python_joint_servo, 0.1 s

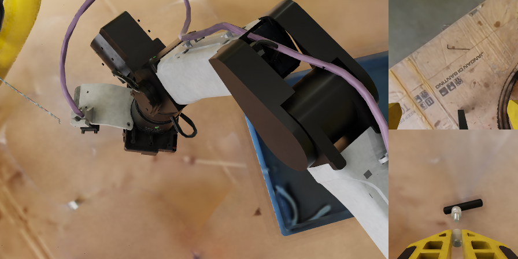R joints 41 171 98 -18 0 -45, 309 -197 56, -1 -1 -100, 100 -9 -1, 8. L joints 13 78 99 -84 6 10, 275 503 658, 45 -1 -89, 1 -100 2, 94. Camera -9 2 1289, 25 -21 -95, -2 -98 21
right.servo_j([0.709, 2.990, 1.719, -0.318, 0.004, -0.777])
right.gripper.move(0.008)
left.servo_j([0.219, 1.357, 1.722, -1.473, 0.108, 0.180])
left.gripper.move(0.094)

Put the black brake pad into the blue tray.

right.servo_j([0.710, 3.009, 1.732, -0.313, 0.004, -0.774])
right.gripper.move(0.000)
